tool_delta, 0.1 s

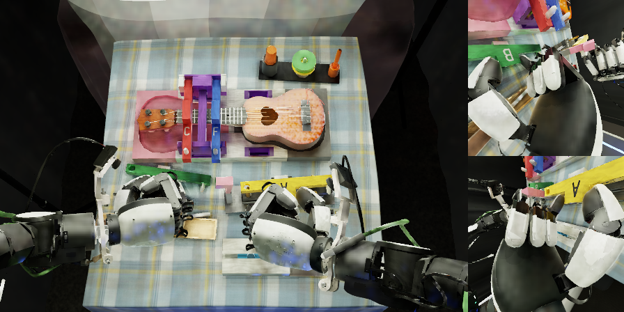R 59 779 216, 0 85 53, 100 -1 0, 33, tips 41 104 71, 45 49 83, 26 79 3, 39 82 -12, 57 74 -22. L -153 855 261, 9 78 62, 99 0 -15, 35, tips 23 -103 81, 24 -46 86, 19 -76 14, 35 -76 4, 52 -75 -7. Camera 869, -3 94 34, 100 3 0

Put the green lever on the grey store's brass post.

R496500505500500500467t500500500i500500500 L500500500500500500465t500500500
